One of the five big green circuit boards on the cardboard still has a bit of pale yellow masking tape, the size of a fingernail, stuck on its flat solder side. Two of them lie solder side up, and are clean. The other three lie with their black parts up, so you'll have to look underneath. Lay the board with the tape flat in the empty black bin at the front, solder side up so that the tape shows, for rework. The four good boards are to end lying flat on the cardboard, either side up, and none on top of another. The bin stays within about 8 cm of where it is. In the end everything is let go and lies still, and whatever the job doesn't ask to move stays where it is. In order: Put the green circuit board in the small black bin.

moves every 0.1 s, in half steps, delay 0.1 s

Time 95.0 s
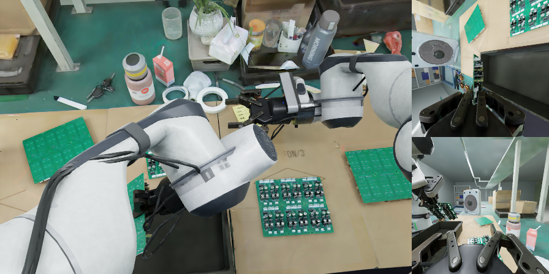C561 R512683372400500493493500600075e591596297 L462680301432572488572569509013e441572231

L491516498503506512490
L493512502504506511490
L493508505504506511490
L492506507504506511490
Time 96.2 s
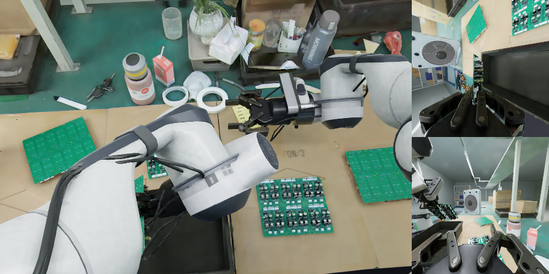C561 R512683372400500493493500600075e591596297 L461681300429569490569572508013e442572232

hold
hold
hold
hold
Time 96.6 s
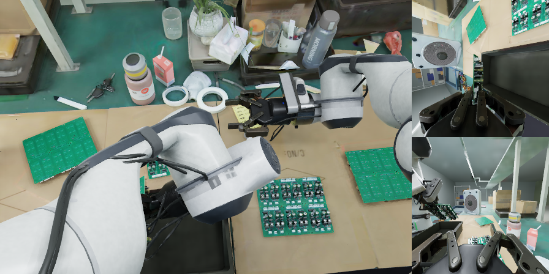C561 R512683372400500493493500600074e591596297 L461682300428568491568573508013e442572234

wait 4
L500516500
L503534500
L504562501500498500490
L509588502
L512586502
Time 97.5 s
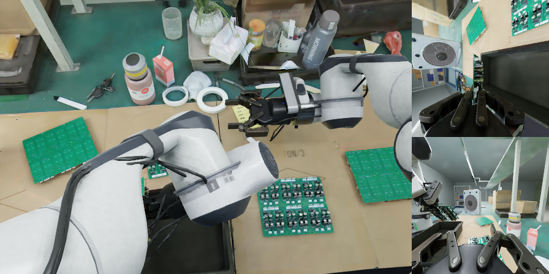C561 R512683372400500493493500600074e591596297 L461686300427568492568573508013e443573235

L514596501
L514600501
L514574501
L511566499
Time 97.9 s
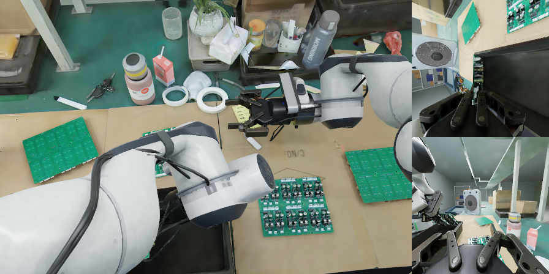C561 R512683372400500493493500600074e591596297 L462698301427568492567573508013e444575245

L508556499
L509546502
L509542502
L507526501501496498515
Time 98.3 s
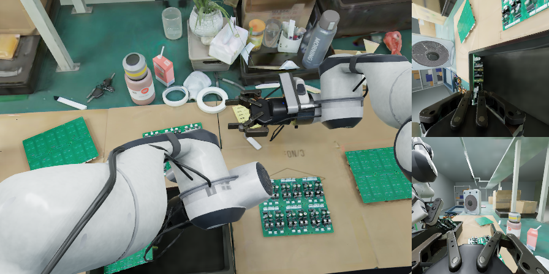C561 R512683372400500493493500600074e591596297 L462705300427568492567574507013e445577252

L509514502501496498515
L513512503501496498530
L517516504500496497523
L523528506500496497530
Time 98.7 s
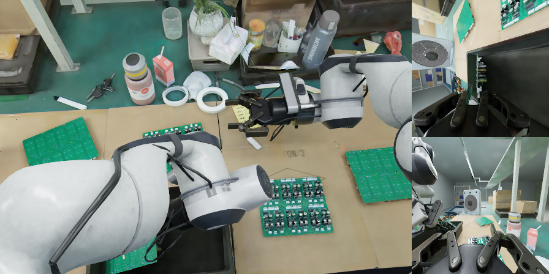C561 R512683372400500493493500600074e591596297 L463708300427568492567574508032e446577254

L526538506498496499521
L529554505498496499530
L530564504497494498521
L526574503497494498531
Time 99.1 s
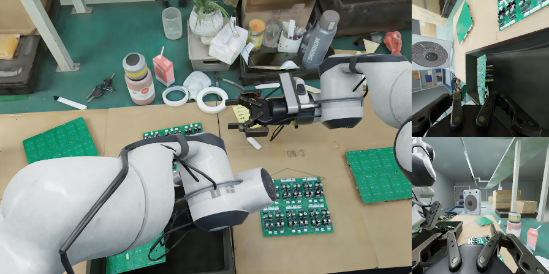C561 R512683372400500493493500600074e591596297 L465710301426567494567574508063e447579257

L522578502495494496520
L523580503497494498515
L529580503497494498500
L529574503497494498500
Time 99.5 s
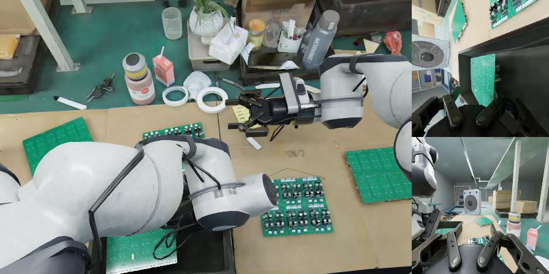C561 R512683372400500493493500600074e591596297 L466718301427568493567574508088e449583264

L529572503497494498500
L524562502497494498500
L522552502497494498500
L522538502498494499500
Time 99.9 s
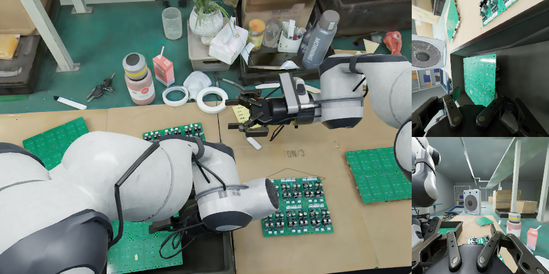C561 R512683372400500493493500600074e591596297 L469727302427567493567574508088e452588272

L522526502500494497500
L529518503
L536512503
L540508504
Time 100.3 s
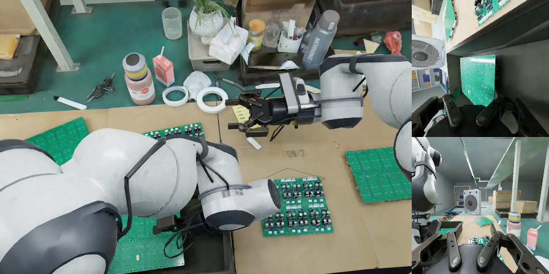C561 R512683372400500493493501600074e591596297 L472729302427568492567573508088e454591274

L542504503
L537486499497494500500
L532470495497494500500
L526444490496492499500
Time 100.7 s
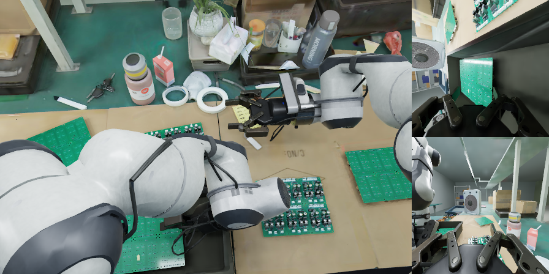C561 R512683372400500493493501600074e591596297 L477727304427568495567573508088e455591274

L524420486494492498500
L521390486493492497500
L520368488494494495500
L518360487494496495500
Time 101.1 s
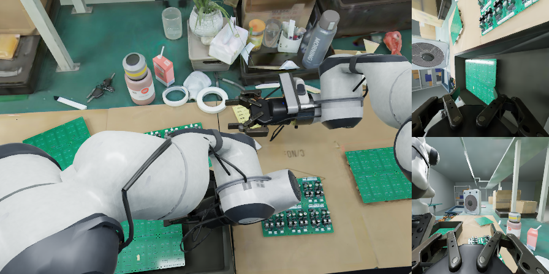C561 R512683372400500493493501600074e591596297 L480717305426567493566575509088e455588270

L517360485495496493500
L512390484495496493500
L511420483492496494500
L507458482492496494500
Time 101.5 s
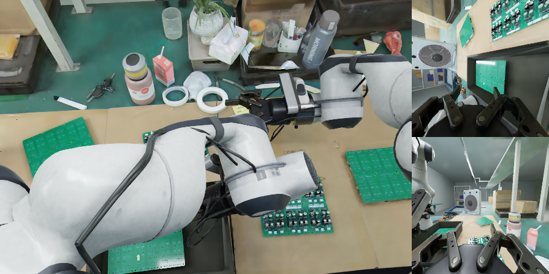C561 R512683372400500493493501600074e591596297 L482697305426567495566574510088e452581260

L505486481491494495500
L505502481489494494500
L505506481489494494500
L507506482489494494500
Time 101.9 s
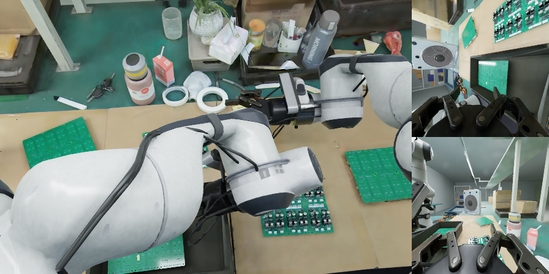C561 R512683372400500493493501600074e591596297 L482692305426567495566574510088e451580257

L505506484489494494500
L505506484489494494500
L505506484489494494500
L505506484489494494500
L505506484489494494500
L504504488494496495500
L502502494495496496500
hold
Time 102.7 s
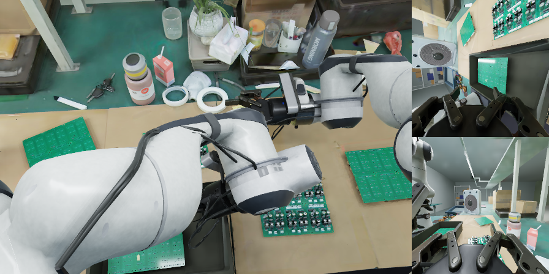C561 R512683372400500493493501600074e591596297 L482693303427567492567574509088e451580257

hold
hold
hold
hold
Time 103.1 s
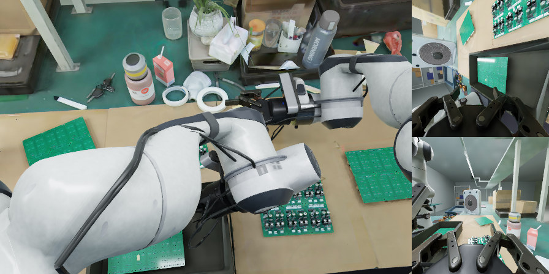C561 R512683372400500493493501600074e591596297 L482693303427568490567574509088e451580257

hold
hold
hold
hold
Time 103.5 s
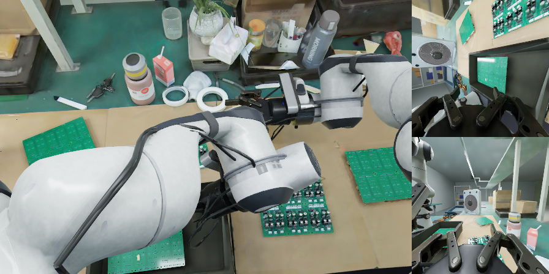C561 R512683372400500493493501600074e591596297 L482693303427568490567573509088e451580257

hold
hold
hold
hold
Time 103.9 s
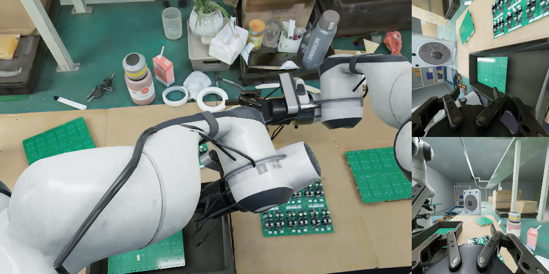C561 R512683372400500493493501600074e591596297 L482693303427568490567573509088e451580257

hold
hold
hold
hold
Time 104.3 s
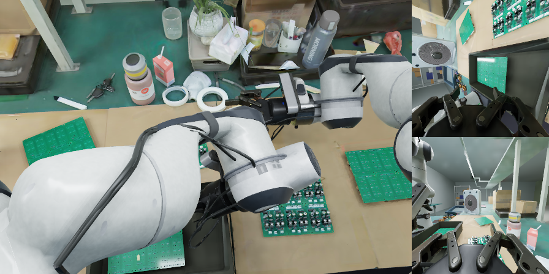C561 R512683372400500493493501600074e591596297 L482693303427568490567573509088e451580257

done
